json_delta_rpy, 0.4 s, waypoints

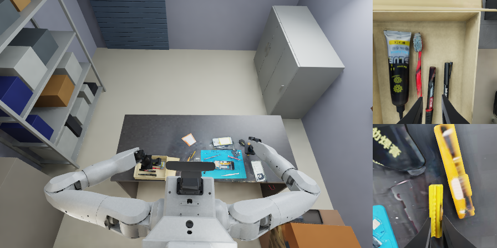R 557 -472 14, 17 -2 -99, -14 -99 0, 12. L 396 264 99, 0 -24 -97, -100 1 -1, 21. Camera -118 12 1424, 55 1 -83, 1 -100 0

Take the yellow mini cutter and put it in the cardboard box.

{"right": {"position": {"x": 0.0, "y": 0.0, "z": 10.0}, "rotation": {"roll": 0.1, "pitch": 0.1, "yaw": 0.0}, "grip": 0.02}, "left": {"position": {"x": 0.2, "y": 0.1, "z": 0.3}}}
